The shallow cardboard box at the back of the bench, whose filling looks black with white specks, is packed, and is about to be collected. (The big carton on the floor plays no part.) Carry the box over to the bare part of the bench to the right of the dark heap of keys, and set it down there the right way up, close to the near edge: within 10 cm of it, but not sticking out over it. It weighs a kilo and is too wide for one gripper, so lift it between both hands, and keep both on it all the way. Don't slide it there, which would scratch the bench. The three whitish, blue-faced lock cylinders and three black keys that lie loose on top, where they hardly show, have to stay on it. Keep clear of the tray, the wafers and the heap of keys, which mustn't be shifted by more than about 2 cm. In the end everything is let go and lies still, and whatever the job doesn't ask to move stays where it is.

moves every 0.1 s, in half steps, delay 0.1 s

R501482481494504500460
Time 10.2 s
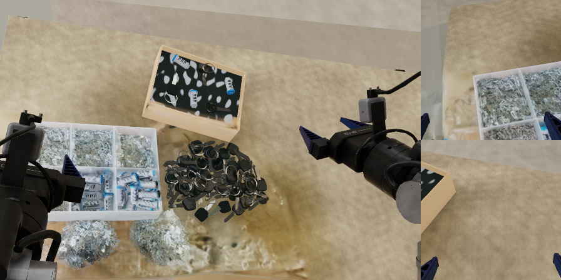C559 R625685358474561575594499534104e651660246 L491683323505557582600502493104e489679215

R502464462488508501460
R503438445484512500460
R502428433480514502460
R499418432480512502460
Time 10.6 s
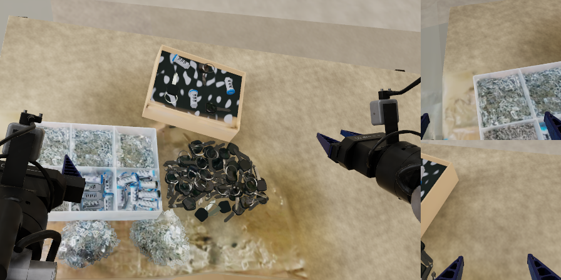C559 R625678348479569569596504526051e654656248 L491683323505557582600502493104e489679215

R501422429480512502460
R501422431479514500474e539430528
R501422431479514500491e543418527
R505424430479514500500
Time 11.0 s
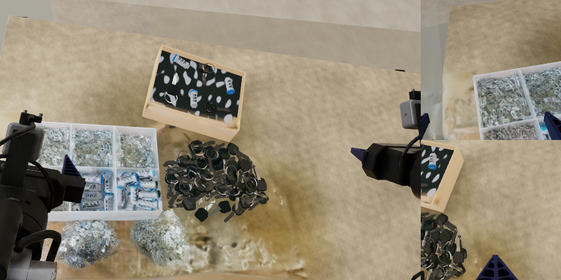C559 R625662333484580558598509515000e660644253 L491683323505557582600502493104e489679215

R503426431479514500500
R505426430479514500500e553366489
R507428427477514500500e541366482
R507438442481514499500
